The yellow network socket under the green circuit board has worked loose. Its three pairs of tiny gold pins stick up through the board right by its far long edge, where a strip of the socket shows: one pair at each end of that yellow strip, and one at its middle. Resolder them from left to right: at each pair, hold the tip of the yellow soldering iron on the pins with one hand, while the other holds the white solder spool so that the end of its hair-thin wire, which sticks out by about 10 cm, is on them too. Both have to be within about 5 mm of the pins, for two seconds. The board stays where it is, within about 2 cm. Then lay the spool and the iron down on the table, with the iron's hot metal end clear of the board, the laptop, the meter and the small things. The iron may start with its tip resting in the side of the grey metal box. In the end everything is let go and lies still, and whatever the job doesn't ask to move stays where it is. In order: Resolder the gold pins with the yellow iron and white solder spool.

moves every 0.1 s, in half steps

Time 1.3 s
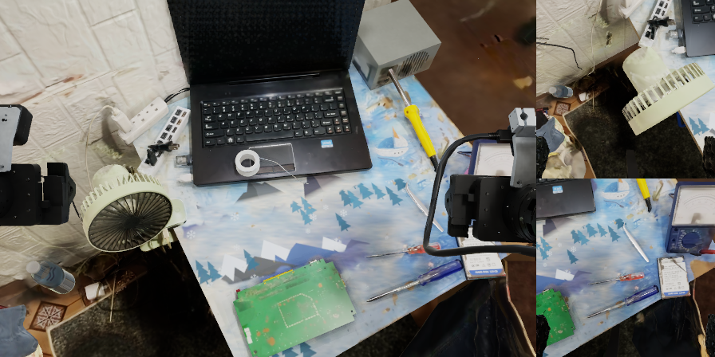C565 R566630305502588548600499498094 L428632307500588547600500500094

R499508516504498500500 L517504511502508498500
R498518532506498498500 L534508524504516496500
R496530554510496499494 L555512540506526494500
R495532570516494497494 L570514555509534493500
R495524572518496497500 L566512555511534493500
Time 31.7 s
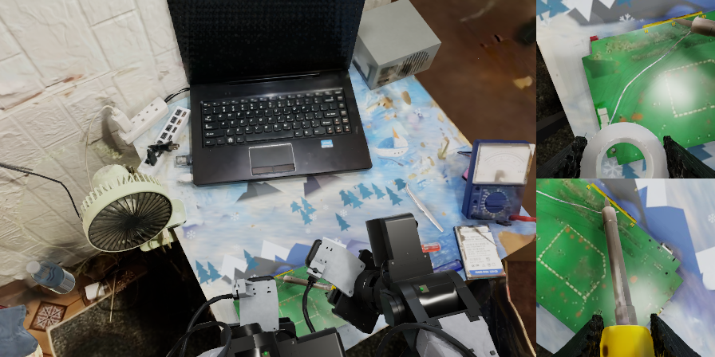C565 R526686288463591521546497589030 L497689272495592538599500512047

R510512501494504498490 L476522496497500508490
R510510501494504498490 L478522496497500508490
R510510501494506498490 L480518497497500508490
R510510501496504498490 L482518499498500506490
R510508503496504498490 L482518499498500506490
R510508503496504498490 L482516499498500506490
R508508503496504498490 L484516499498498506490
R508508503496504498490 L484516499498498506490
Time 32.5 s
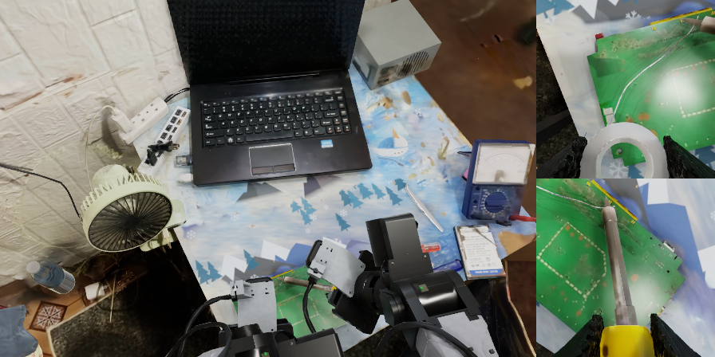C565 R526687288464591521546498589030 L496690272494593537599502512047

R508506503496504498490 L484516499498500506490
R508508503496504498490 L484514499
R508508503496504498490 L484514499
R508508503496504498490 L484514499
R508508503496504498490 L484514499
R508508503496504498490 L484514499
R508506503 L484514499
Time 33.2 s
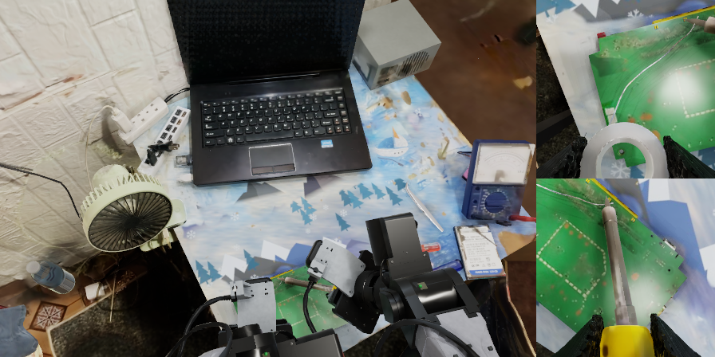C565 R527688288464591520546499589030 L495690272493593537599503512047

R506502502 L486512499
R504500502 L492506499
R504500502
R504500502
R504500502
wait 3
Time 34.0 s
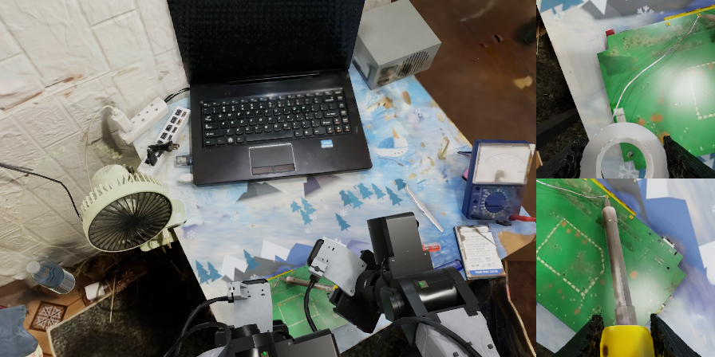C565 R527688288464591520547499588030 L494692271491593536599504512047

hold
hold
hold
hold
hold
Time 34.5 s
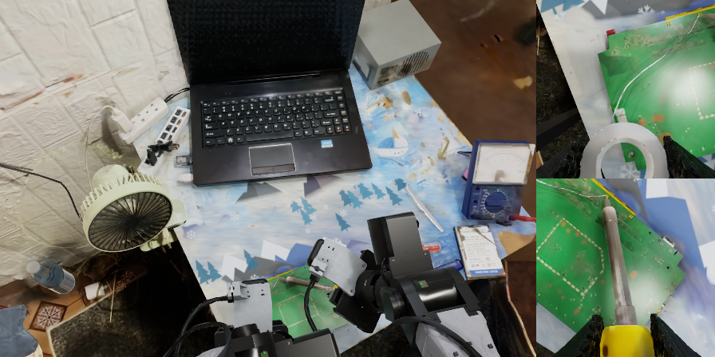C565 R527688288464591520547500588030 L494692271491593536599505512047

hold
hold
hold
hold
hold
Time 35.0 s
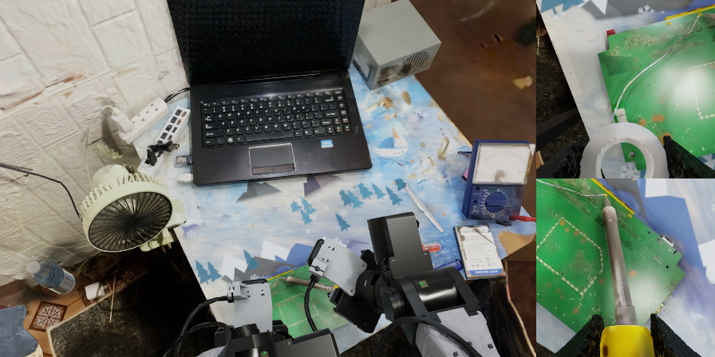C565 R527688288465591520547499588030 L494692271491593536599505512047

hold
hold
hold
hold
hold
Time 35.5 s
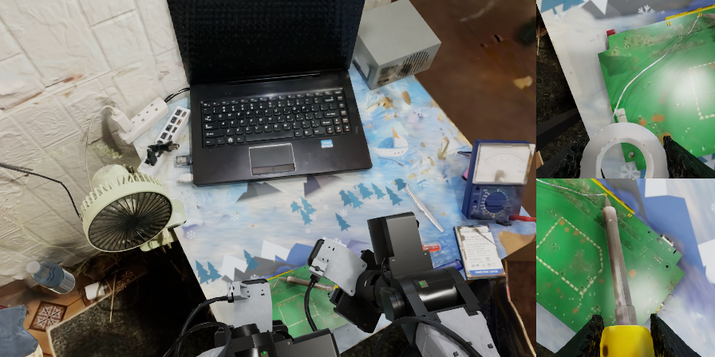C565 R527688288465591520547499588030 L494692271491593536599505512047

hold
hold
hold
hold
hold
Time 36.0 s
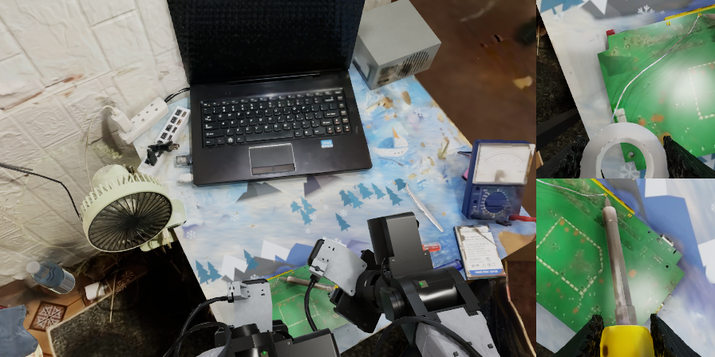C565 R527688288465591520547499588030 L494692271491593536599504512047

hold
R500490502504502502490 L520484507503498492490
R502482504508502503490 L539470513505498486490
R502484504508502503490 L539470513505500486490
R510480505510506503490 L553466518505498486490
R516482503512510503490 L553472520503498488490
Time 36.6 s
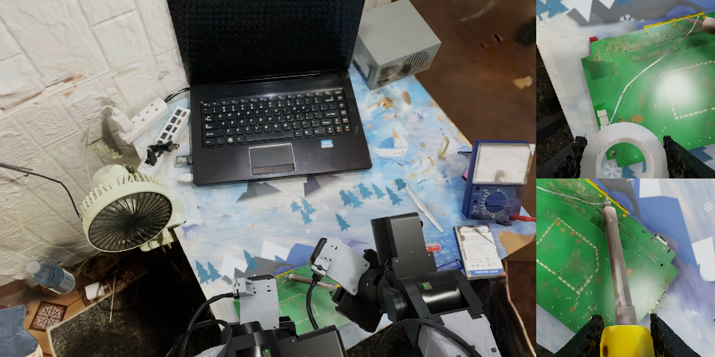C565 R528687289465591522549497587030 L498688273497593538599499512047

R516484501510508503490 L547478517503498492490
R518494497506510502490 L533498512500498500490
R523506494500510500490 L526512508
R519512489498510500490 L516518505497500508490
R511516485496506500490 L510516505498500506490
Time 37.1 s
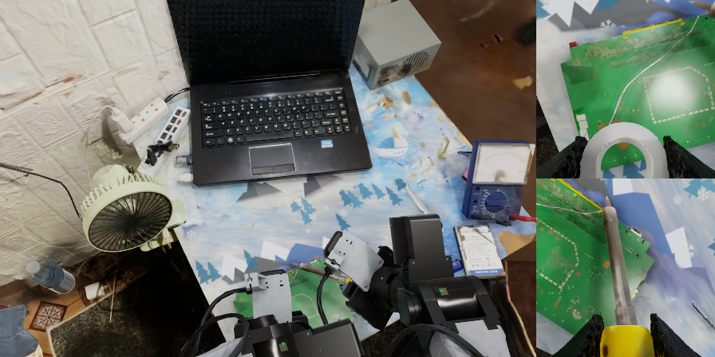C565 R532685291466590528555495583030 L502689274496593538599500513047

R507518482494504500490 L508512503500500506490
R505516484 L508508503
R505518484494502500490 L504510500500500506490
R503520482492502499490 L500512500
R503520482492502499490 L498512500500500506490
R501522482492500499490 L496514498498500506490
R501522482492500499490 L496514498498500506490
R501522482492500499490 L494516498497500508490
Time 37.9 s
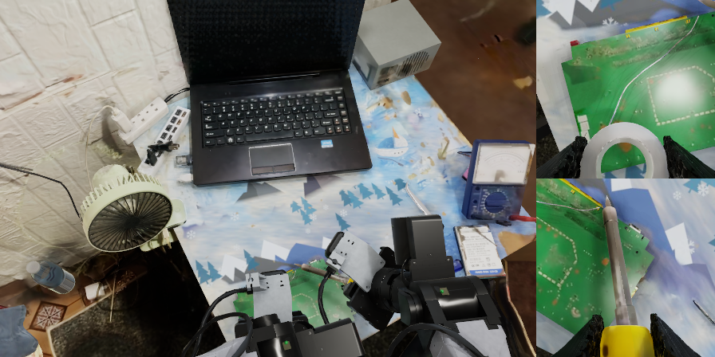C565 R533685291466590528556495583030 L501690274494593537599501513047

R501522482492500499490 L494514498497500508490
R501520482492500499490 L494514498500500506490
R501516486494500500490 L494514498500500506490
R501512490 L496514498500500506490
R501510490 L498512500
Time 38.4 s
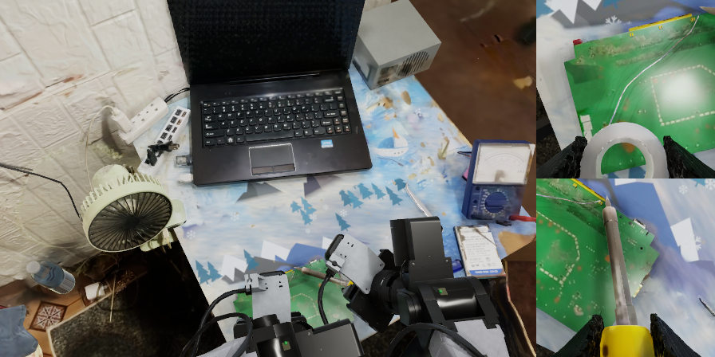C565 R533687290467591526556496583030 L501690274494593537599502513047

R501510490 L500510500
R501510490 L500510500
R501510490 L500510500
R501510490 L500510500
R501510490 L500510500
R500506494 L500510500
R500502496 L500506500
hold
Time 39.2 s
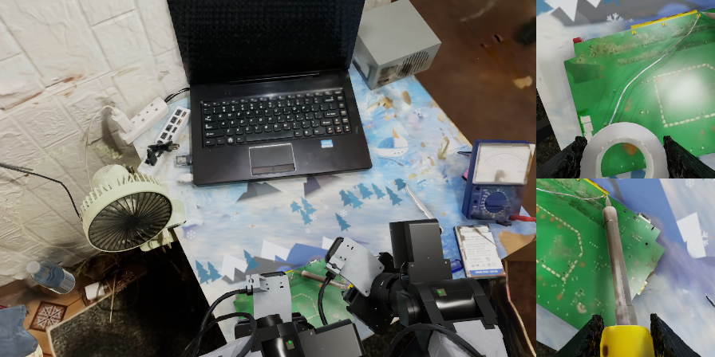C565 R533688289467591525556498583030 L501692274492593536599504513047

hold
hold
hold
hold
hold
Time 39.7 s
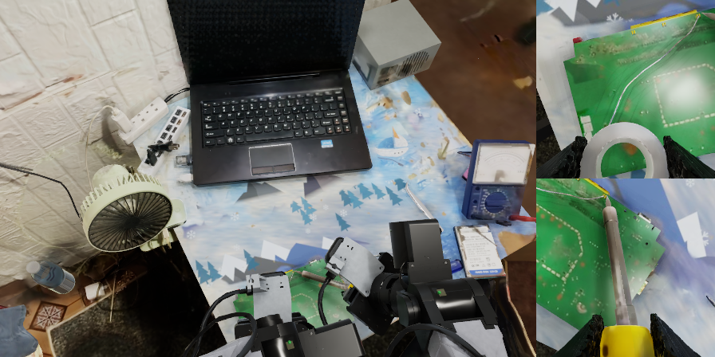C565 R533688289467591525556498583030 L501692274492593536599504513047

hold
hold
hold
hold
hold
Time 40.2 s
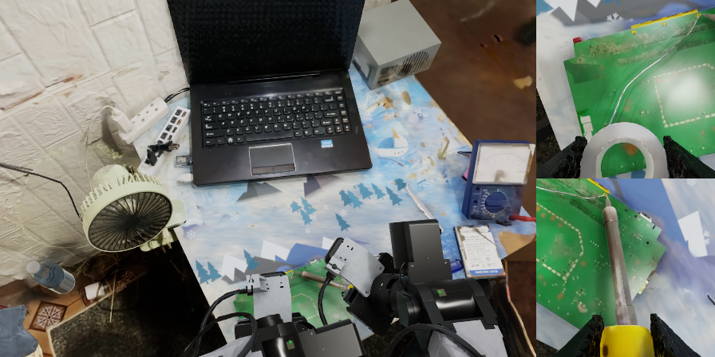C565 R533688289467591525556498583030 L501692274492593536599504513047

hold
hold
hold
hold
hold
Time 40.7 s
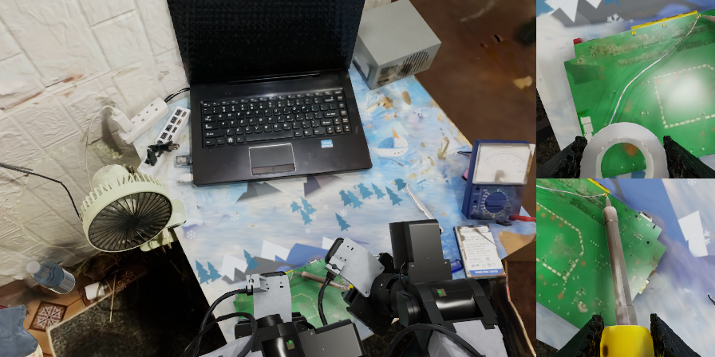C565 R533688289467591524556498583030 L501692274492593537599504513047

hold
hold
hold
hold
hold
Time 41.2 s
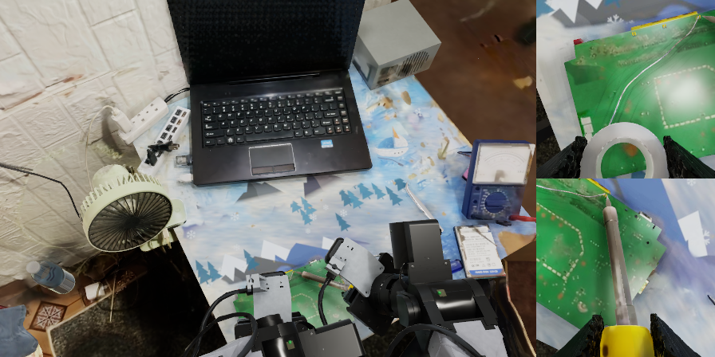C565 R533688289467591525556498583030 L500692274492593537599504513047

hold
hold
hold
hold
R506486504 L496486502
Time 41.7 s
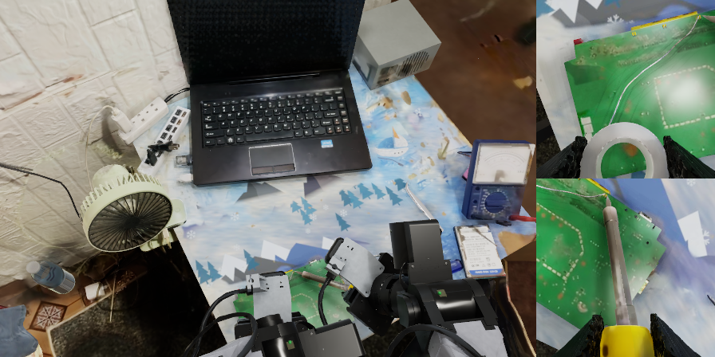C565 R533688289467591525556498583030 L500692274492593537599504513047

R511470509 L490474503
R510460533503492510490 L476460522506498502490
R502450560511484521490 L463448542514496503490
R485468577514474531490 L453454567524494504490
R471488578515466537490 L452464581534494504490
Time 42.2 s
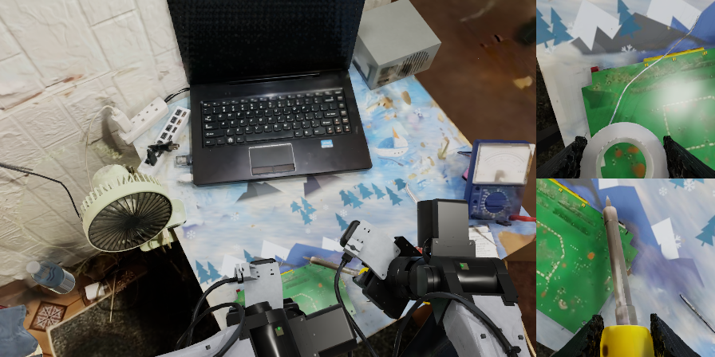C565 R536685295460589523554503584030 L496689281489590542598504518047

R466492562516468531490 L462480561528498506490
R463488574522468534490 L464492564530498506490
R462484586527468538490 L469494574534496504490
R469484578524474532490 L475490566530498500490
R469488578524474534490 L477490575534498500490
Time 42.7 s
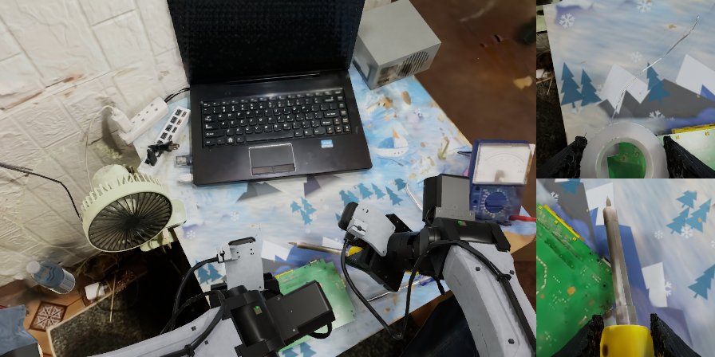C565 R533688304442579519541507591030 L488690292481581555597506524047

R466486582525470538490 L478490581538498501490
R471488572522474534490 L481488569534498500490
R471494576523474538490 L481498573534496500490
R467496574523472540490 L485506573536496501490
R469494564520476535490 L486508563530498502490
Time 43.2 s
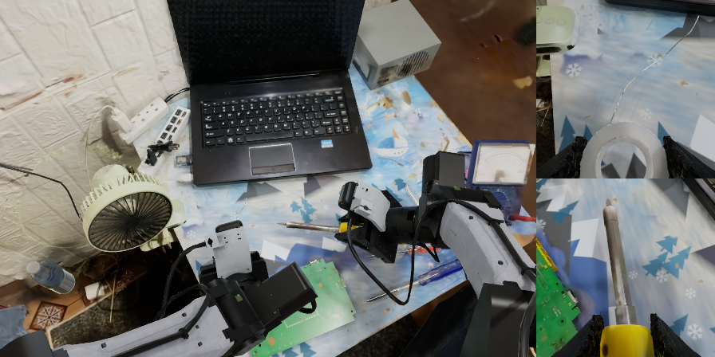C565 R530690316427567516527506596030 L482693304477570567596504529047

R474508552518480529490 L495518544522500502490
R477514539516484527490 L506518530516502499490
R479522537514486525490 L506524523512502499490
R484518531511490521490 L503520518508502499490
R486512525511492517490 L501512514508500499490
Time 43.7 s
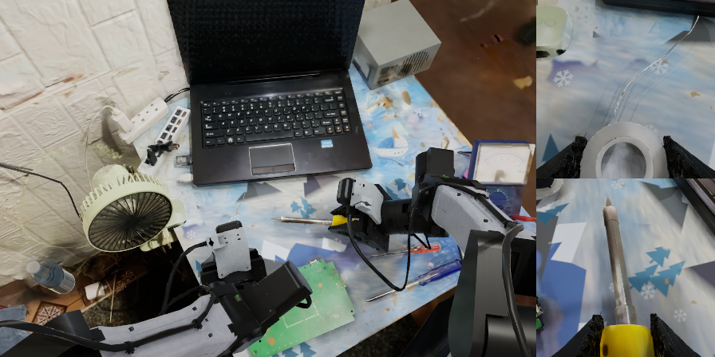C565 R528696320421559513519504598030 L482699307477566571596503528047

R488508523511496515490 L501506514506500498490
R490510521509496513490 L501506510
R491514517505498512490 L499508508
R489516511503498512490 L497508508
R489516509501498512490 L495510508
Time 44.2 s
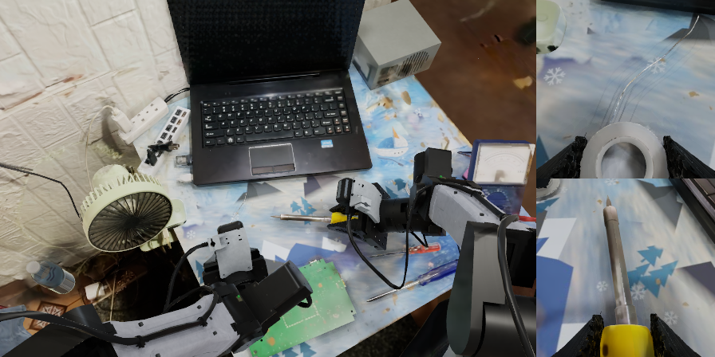C565 R528699322420558514518500598030 L483701308477566572596502529047

R489518507501498512490 L496510506
R490516503499498512490 L496508506
R490512501499498512490 L498506506
R488508499499498512490 L496506504
R488506499497498512490 L496504502
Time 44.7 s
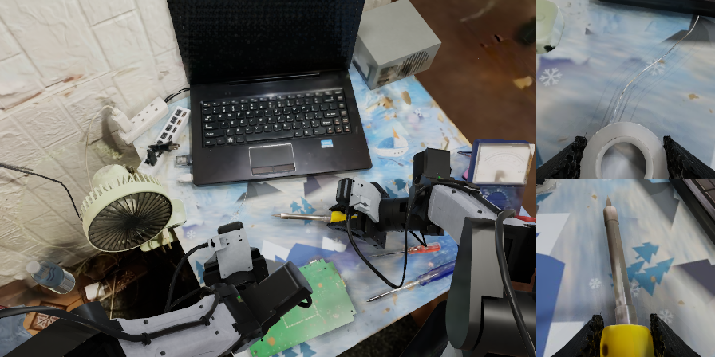C565 R528700323420558515518499598030 L483702309477564573596500529047

R488506497497498512490 L494504502
R488506495497498512490 L494506502
R488506495497498512490 L494506502
R488508495497498512490 L494504502
R488506495495498512490 L494506502
R488506495495498512490 L494506502
R488506495495498512490 L494504502
R488506495495498512490 L494504502
R488506495495498512490 L494504502
R490506497497498510490 L494506502
R492500499499498508490 L494506502
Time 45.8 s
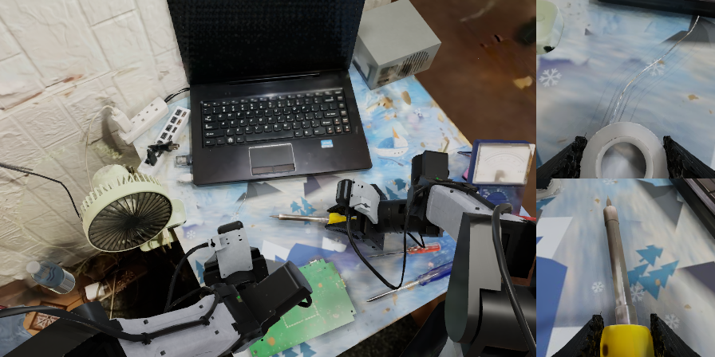C565 R527701323418555514517501598030 L483702309478564573596500529047

R496500500 L494506500
L494506500
L494506500
L494506500
R498500502500500500529 L494506500498502504528
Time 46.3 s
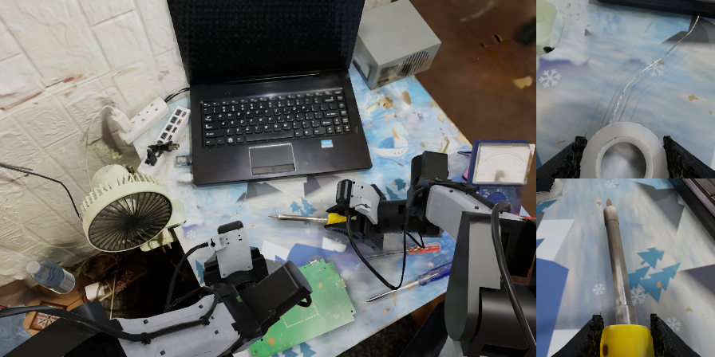C565 R526701323417554514517501599031 L483702309478564573596500529048

R500500502500500500529 L494504500498502504528
R500502502500500500525 L496504498498502502525
hold
R502504502
R502504502
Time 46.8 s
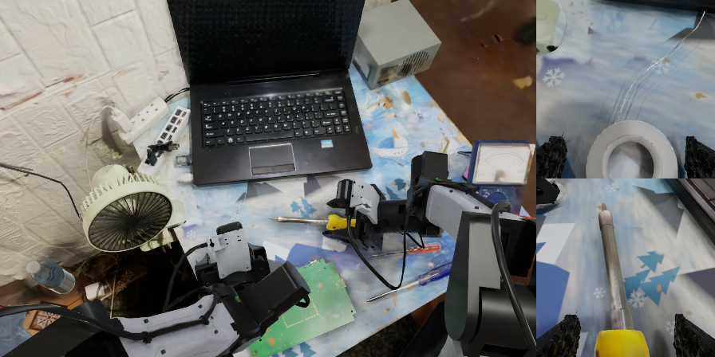C565 R526700323416553514517501599058 L482702309477564573596502529073

R502504502
R506490500 L502484500
R510476501 L502470498
R520444497 L504438494
R528414498 L507408490
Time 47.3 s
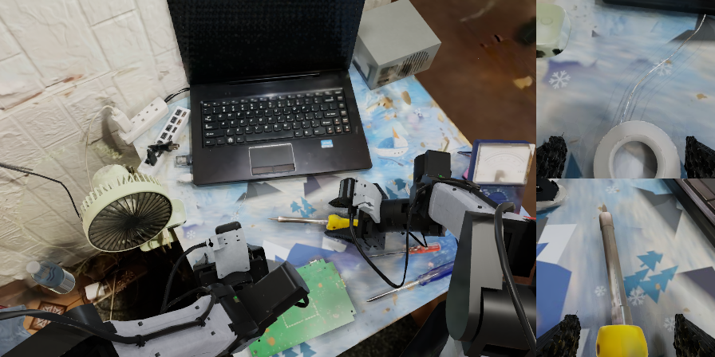C565 R527698323416553513517502599058 L481699308477564573596503528073

R539384493 L513378485
R543362487 L512368477
R530400478496498498500 L502412472498498504500
R510446469490498497500 L488460475493498510500
R495488462484496499500 L475496478493496514500
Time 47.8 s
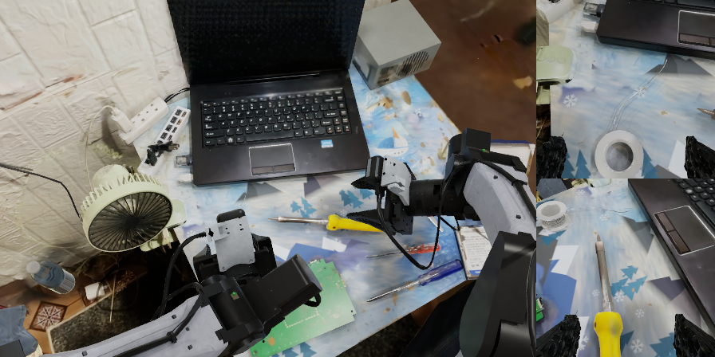C565 R534682325416552516519499598058 L484684307478564573596501527073

R494500466486496499500 L479502485495498512500
R496500472488498497500 L487500489498498506500
R498500476490498497500 L491498491
R497500480490498497500 L491498491
R497500480492498497500 L491498491
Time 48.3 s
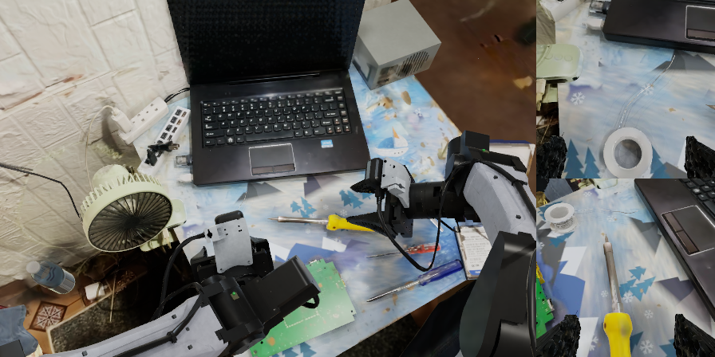C565 R534682323416552514518502598058 L483684306477565573596503528073

R497500480492498497500 L491498491
R497500482492498497500 L491498491
R497500482492500497500 L493498491
R497500482492500497500 L496496494
R497500482492500497500 L498496496
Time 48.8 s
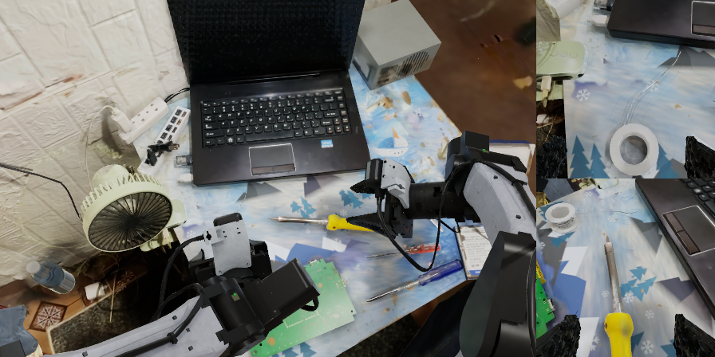C565 R534682323416552514518502598058 L482684305476566571596505528073

R497500482492500497500 L498494500
R497500482492500497500 L498494500
R497500482492500497500 L500494500
R497498486494500498500 L500494500
R499496490 L500494500
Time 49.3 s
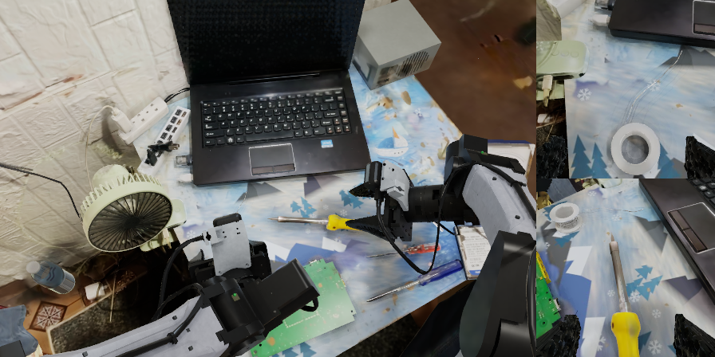C565 R534683322416552513518504598058 L482684305475566571596505528073

R500494494 L500494500
R500494494 L500494500
R500494494 L500494502
R500494494 L500494502
R500494496 L500496502
